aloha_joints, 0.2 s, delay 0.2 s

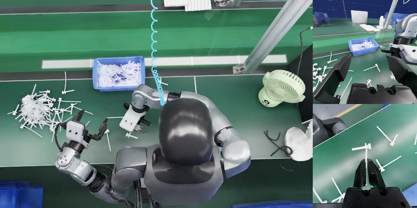R joints -92 9 72 36 8 10 78, 147 156 58, -43 23 -87, 48 88 -1, 3. L joints 11 18 78 -41 -23 51 -83, 156 280 168, 90 -36 -25, -36 -93 6, 82. Camera -55 74 965, 31 0 -95, 0 -100 0
[0.188, 0.310, 1.369, -0.712, -0.403, 0.885, -1.456, 1.00, -1.613, 0.159, 1.252, 0.622, 0.148, 0.173, 1.356, 0.03]

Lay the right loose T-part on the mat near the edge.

[0.188, 0.310, 1.369, -0.712, -0.403, 0.885, -1.456, 1.00, -1.570, 0.011, 1.266, 0.425, 0.149, 0.205, 1.364, 0.00]
